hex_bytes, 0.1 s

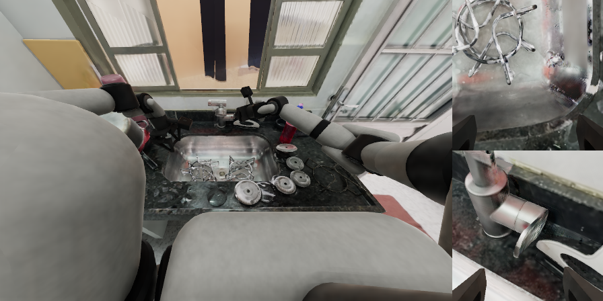R 78 345 605, -43 54 72, 86 0 51, 53. L -210 360 384, 20 98 -3, -11 -1 -99, 67. Base. Camera 488, 1 72 69, 100 -1 0

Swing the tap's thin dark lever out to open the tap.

8097E881F80080080067E8008008008008008003EC800800800
